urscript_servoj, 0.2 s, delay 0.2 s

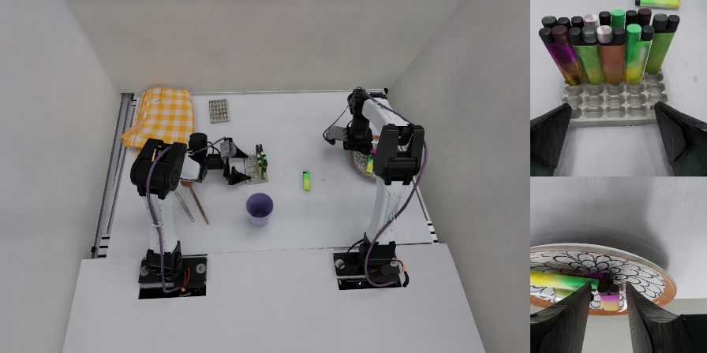R joints -1 127 103 -69 10 -84, 412 -373 43, -6 -16 -99, 99 -11 -5, 34. L joints -12 122 48 45 70 28, 361 74 27, 10 -98 -17, -99 -10 0, 90. Camera -153 38 917, 47 -3 -88, -4 -100 2
servoj([-0.0175, 2.2171, 1.8047, -1.2043, 0.1668, -1.4680]) # right
rq_move(166) # right
servoj([-0.2081, 2.1274, 0.8455, 0.7828, 1.2281, 0.4847]) # left
rq_move(16) # left

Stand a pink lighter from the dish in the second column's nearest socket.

servoj([-0.0176, 2.2226, 1.8035, -1.2033, 0.1668, -1.4696]) # right
servoj([-0.2132, 2.1324, 0.8404, 0.7449, 1.1985, 0.5028]) # left
rq_move(17) # left
